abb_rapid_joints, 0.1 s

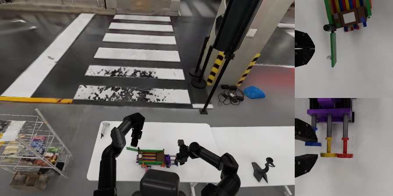R joints -61 -50 86 -87 -134 44 -56, 387 -249 68, 0 0 -100, -3 -100 0, 25. L joints -91 7 -112 -34 -31 -69 -51, 534 137 191, 3 17 -98, 21 96 18, 0. Camera -95 78 1398, 69 -4 -72, -2 -100 3
T_ROB_R: MoveAbsJ [-60.7,-50.5,85.9,-86.8,-133.9,44.2,-56.4], vmax, fine, tool0;
T_ROB_R: g_MoveTo 25.4;
T_ROB_L: MoveAbsJ [-90.5,7.3,-112.1,-34.4,-31.2,-68.9,-50.6], vmax, fine, tool0;
T_ROB_L: g_MoveTo 0.0;

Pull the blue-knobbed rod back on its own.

T_ROB_R: MoveAbsJ [-60.9,-51.4,85.8,-86.8,-133.7,44.9,-55.5], vmax, fine, tool0;
T_ROB_R: g_MoveTo 24.1;
